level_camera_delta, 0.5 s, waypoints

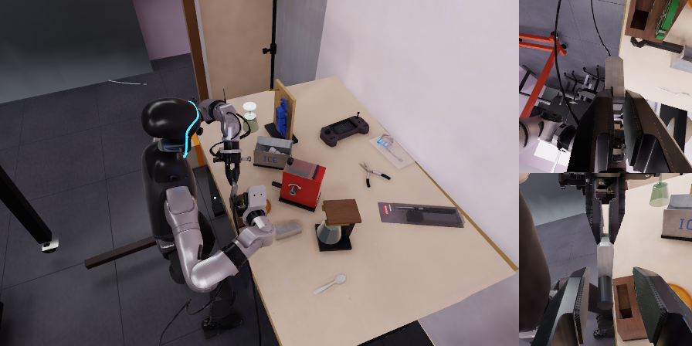R -54 776 553, -39 25 89, 91 26 33, 36. L -85 790 617, 3 74 -67, 91 26 32, 10. Camera 965, 0 77 64, 100 0 0

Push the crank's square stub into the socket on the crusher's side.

R478514541499501499501 L501499500500500500490
